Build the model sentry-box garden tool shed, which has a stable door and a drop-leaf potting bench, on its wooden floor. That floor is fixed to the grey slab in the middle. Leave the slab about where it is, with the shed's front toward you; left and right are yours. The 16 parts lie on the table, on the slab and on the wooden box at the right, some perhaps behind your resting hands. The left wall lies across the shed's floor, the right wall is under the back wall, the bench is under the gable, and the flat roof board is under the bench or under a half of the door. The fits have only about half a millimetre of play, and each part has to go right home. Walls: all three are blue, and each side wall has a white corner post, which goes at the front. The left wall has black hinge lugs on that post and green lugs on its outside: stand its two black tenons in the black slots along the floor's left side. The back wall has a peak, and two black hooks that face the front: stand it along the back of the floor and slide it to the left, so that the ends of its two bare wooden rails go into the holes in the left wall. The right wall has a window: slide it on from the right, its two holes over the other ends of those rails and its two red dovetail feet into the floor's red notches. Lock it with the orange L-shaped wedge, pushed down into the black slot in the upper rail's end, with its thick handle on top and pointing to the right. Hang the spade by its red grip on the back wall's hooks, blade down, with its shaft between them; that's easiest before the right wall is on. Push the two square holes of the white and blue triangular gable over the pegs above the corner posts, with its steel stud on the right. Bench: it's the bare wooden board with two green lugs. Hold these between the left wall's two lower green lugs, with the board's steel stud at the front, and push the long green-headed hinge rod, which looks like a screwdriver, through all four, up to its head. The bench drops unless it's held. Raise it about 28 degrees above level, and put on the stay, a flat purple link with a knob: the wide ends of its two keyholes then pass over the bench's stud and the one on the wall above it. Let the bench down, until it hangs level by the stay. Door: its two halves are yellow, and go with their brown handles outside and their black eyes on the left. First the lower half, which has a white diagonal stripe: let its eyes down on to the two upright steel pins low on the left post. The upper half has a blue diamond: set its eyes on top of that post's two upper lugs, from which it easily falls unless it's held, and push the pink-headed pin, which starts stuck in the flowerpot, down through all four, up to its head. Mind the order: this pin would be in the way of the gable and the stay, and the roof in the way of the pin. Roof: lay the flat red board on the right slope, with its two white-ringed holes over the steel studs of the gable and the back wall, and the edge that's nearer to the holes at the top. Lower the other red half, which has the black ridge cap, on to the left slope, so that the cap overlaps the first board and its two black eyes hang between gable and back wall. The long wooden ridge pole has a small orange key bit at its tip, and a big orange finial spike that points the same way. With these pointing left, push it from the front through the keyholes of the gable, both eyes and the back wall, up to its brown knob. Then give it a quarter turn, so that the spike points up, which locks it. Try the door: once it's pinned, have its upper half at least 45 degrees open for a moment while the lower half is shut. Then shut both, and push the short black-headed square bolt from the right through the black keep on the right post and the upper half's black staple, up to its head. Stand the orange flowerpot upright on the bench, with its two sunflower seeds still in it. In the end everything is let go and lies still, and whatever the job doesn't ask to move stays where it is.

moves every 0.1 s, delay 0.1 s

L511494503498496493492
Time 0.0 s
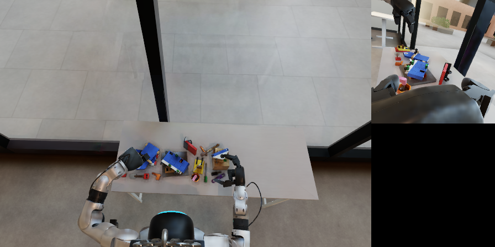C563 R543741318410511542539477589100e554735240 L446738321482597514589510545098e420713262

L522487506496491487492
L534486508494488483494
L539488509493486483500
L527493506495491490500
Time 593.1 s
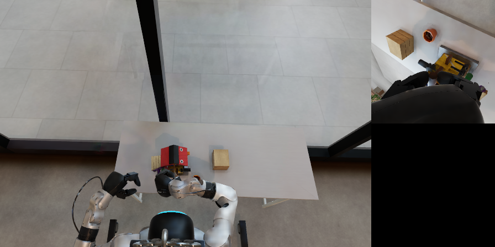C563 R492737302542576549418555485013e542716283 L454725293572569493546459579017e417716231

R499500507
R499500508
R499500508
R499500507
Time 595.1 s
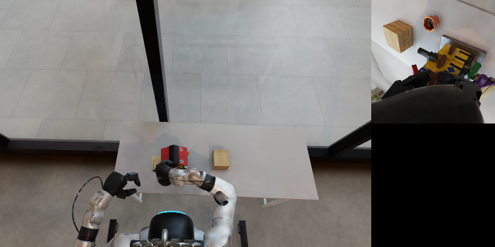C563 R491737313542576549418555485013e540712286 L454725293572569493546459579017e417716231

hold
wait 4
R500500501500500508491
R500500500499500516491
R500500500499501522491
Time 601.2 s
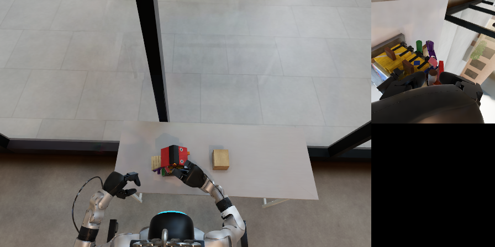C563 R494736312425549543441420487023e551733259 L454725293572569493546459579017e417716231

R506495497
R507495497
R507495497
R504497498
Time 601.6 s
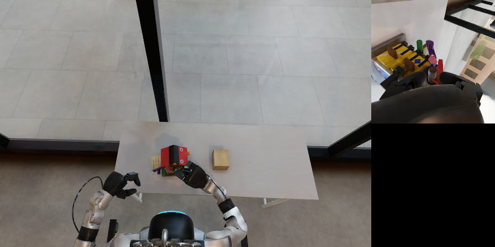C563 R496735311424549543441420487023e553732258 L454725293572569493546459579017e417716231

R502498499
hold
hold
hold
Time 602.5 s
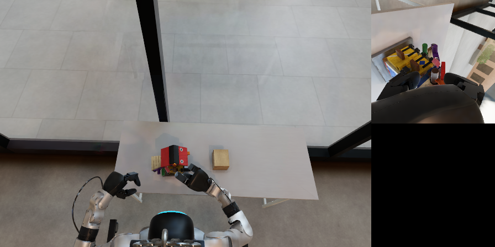C563 R499733306430558541433426489042e558729254 L454725293572569493546459579017e417716231

R513495479498499481512
R514500483497499481509
R514506488497499481507
R515511492496499480506
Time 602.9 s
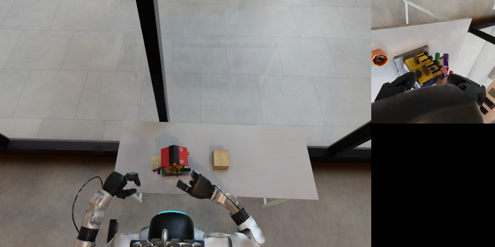C563 R504732298445575537418444490052e565723249 L454725293572569493546459579017e417716231

R515518497496499480505
R516523501496499479505
R516529507496499479505
R519536511496500478505
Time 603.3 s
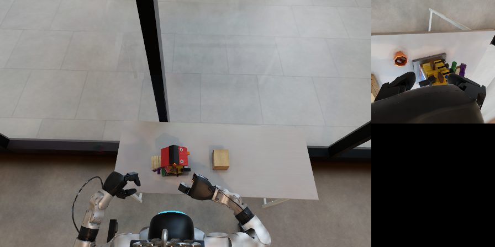C563 R508738297463587533407464490053e568718250 L454725293572569493546459579017e417716231

R518540515496500479500
R517541516496501481500
R514535514497501485500
R512531513497501488500
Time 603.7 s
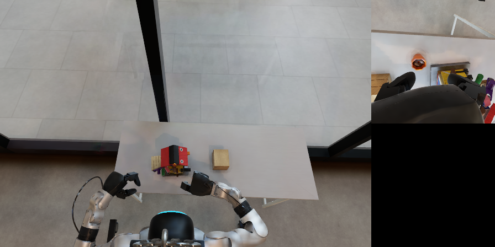C563 R513749301483594529402485490054e566718255 L454725293572569493546459579017e417716231

R510526513498500490500
R508522512498500492500
R508519510498501493500
R506512506499501496500
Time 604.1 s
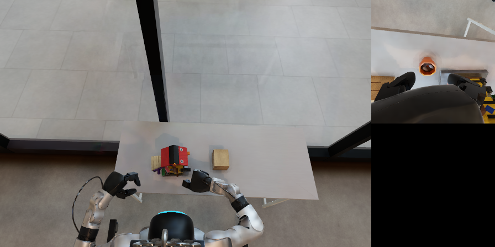C563 R515757305493596526401496490054e564720259 L454725293572569493546459579017e417716231

R504510506
R503508506500500498500
R503509507
R503508506
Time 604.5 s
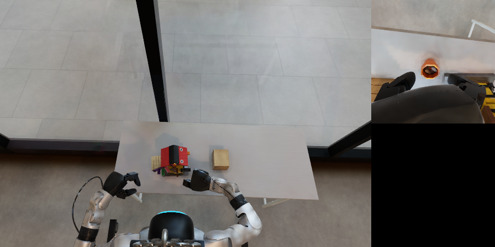C563 R516761307496597525401498490054e562721261 L454725293572569493546459579017e417716231

R503509506500501498500
R503508506
R502506506
R502503504
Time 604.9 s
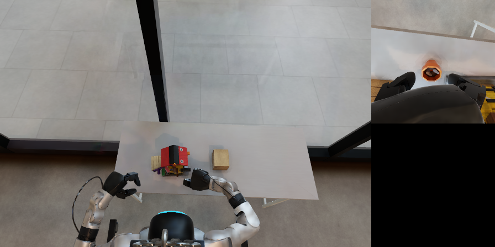C563 R517763307497597524401500490054e562722262 L454725293572569493546459579017e417716231

R501501504
R501500503
R501500503
R501500503
R501500503
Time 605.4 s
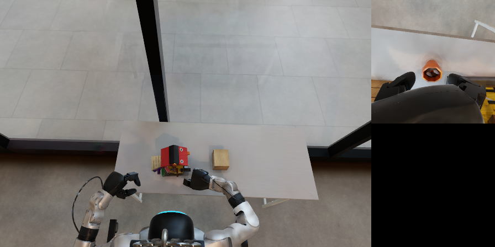C563 R517764308498597524400500490054e561722262 L454725293572569493546459579017e417716231

R501500502
hold
hold
hold
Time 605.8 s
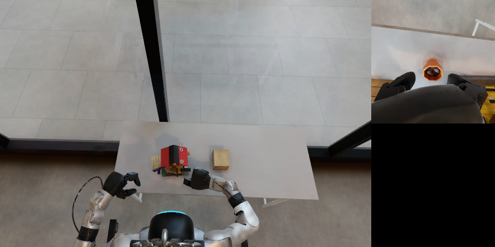C563 R517764308498597525400500490054e561722262 L454725293572569493546459579017e417716231

R499505501
R499509502500501499500
R500510502
R501509502
R500508502500502499500
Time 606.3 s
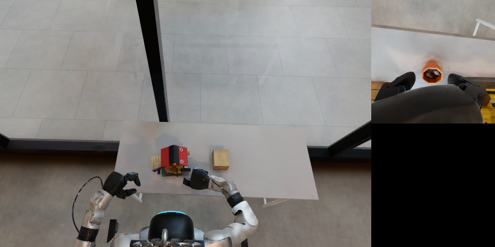C563 R517766309498597525400501491054e560723263 L454725293572569493546459579017e417716231

R499508502
R500508502
R501509501499501499500
R501506500
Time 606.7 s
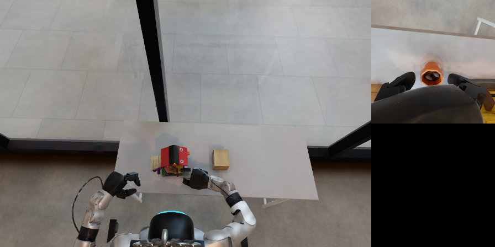C563 R516769310499597525400501493054e559724263 L454725293572569493546459579017e417716231

R500502500
hold
hold
R500501500500500500460
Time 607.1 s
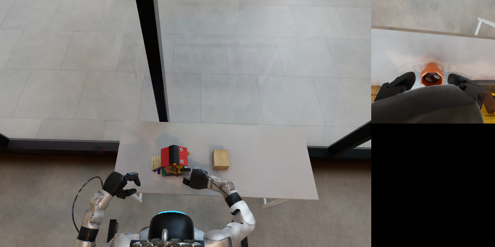C563 R517770310500597525400501493054e558724263 L454725293572569493546459579017e417716231

R500501499500500500460
R500501499500500500460
R500500500500500500466
R500500499500500500466
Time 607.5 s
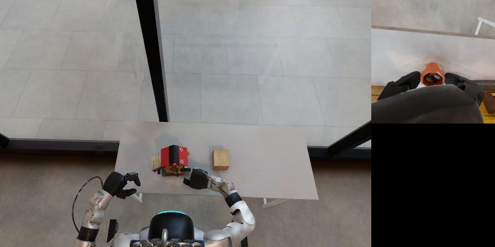C563 R517770310500597525400501494037e558724263 L454725293572569493546459579017e417716231

R500500499500500500466
hold
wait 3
R501496500
R501492500
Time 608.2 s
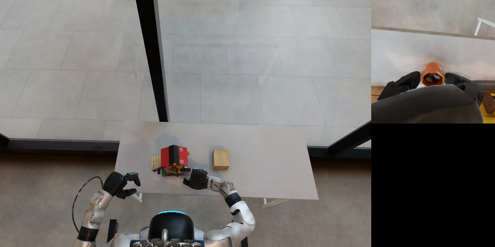C563 R516770310500597525400501493037e559724263 L454725293572569493546459579017e417716231

R500484500
R498478500
R498483500
R498490501
